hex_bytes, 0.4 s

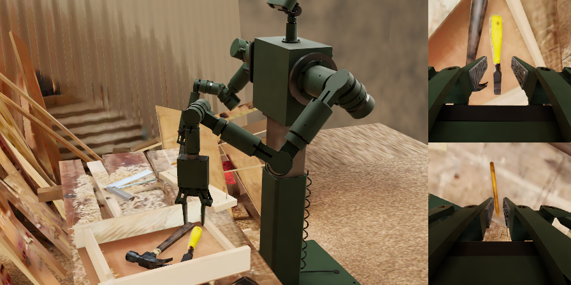R -145 878 2208, -20 97 -17, -67 -1 75, 18. L -63 786 1437, 0 100 0, 99 0 -17, 47. Camera 896, 0 34 94, 100 0 0

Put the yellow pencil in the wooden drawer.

8047F47F98008027F7FFFA956CE5327FE90986799C
